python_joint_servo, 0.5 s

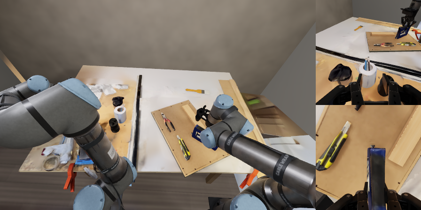R joints -59 -82 -132 -55 87 -26, 393 -240 113, 4 -3 -100, 83 -55 5, 31. L joints -38 -106 -96 -110 46 -224, 516 445 229, 25 -80 -54, -94 -34 8, 46. Camera -86 56 899, 66 1 -75, 5 -100 3
right.servo_j([-1.036, -1.426, -2.302, -0.965, 1.526, -0.457])
right.gripper.move(0.031)
left.servo_j([-0.667, -1.844, -1.670, -1.912, 0.807, -3.906])
left.gripper.move(0.046)

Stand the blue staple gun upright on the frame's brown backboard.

right.servo_j([-1.036, -1.429, -2.303, -0.960, 1.525, -0.457])
right.gripper.move(0.061)
